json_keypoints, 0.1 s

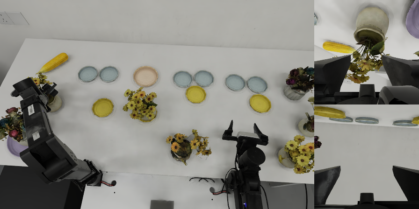R 239 -332 124, 98 -14 -12, 14 99 -7, 88. L 308 552 147, 51 44 -74, -79 58 -20, 55. Camera -87 22 889, 46 2 -89, 5 -100 0
{"right": {"points": [120.7, -315.2, 138.7, 231.2, -385.9, 127.6, 245.9, -279.0, 119.8]}, "left": {"points": [247.3, 499.4, 235.3, 279.0, 574.1, 139.3, 338.0, 530.4, 154.0]}}

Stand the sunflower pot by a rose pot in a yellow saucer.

{"right": {"points": [120.7, -315.2, 138.8, 231.2, -385.9, 127.8, 245.9, -279.0, 120.0]}, "left": {"points": [257.6, 507.5, 222.2, 290.1, 583.1, 127.0, 349.4, 538.8, 142.0]}}
